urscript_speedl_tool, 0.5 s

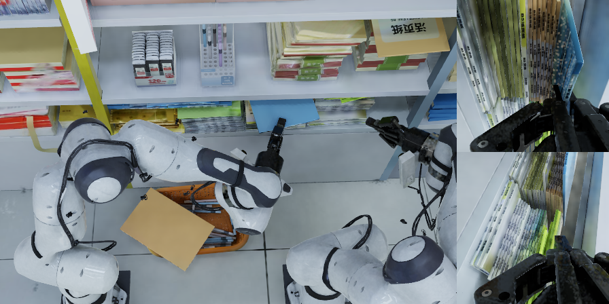R 401 1376 818, -73 28 62, -28 -96 9, 0. L 151 1395 825, 29 1 96, 0 -100 1, 7. Camera 1306, 0 89 47, 100 0 0

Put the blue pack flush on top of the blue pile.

speedl(in_tool([0.000, 0.000, 0.000, 0.00, 0.00, 0.00]), a=5) # right
rq_move(254) # right
speedl(in_tool([-0.004, 0.027, -0.006, -0.07, 0.02, 0.03]), a=5) # left
rq_move(254) # left
